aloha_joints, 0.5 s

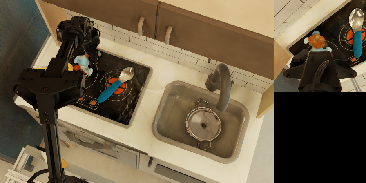R joints 19 34 3 1 49 53, 366 123 134, 3 2 -100, -58 -81 -3, 50. Camera 27 -156 989, 31 13 -94, 37 -93 0
[0.327, 0.591, 0.044, 0.021, 0.860, 0.927, 0.97]

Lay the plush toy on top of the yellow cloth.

[0.339, 0.617, 0.009, 0.026, 0.887, 0.945, 0.99]
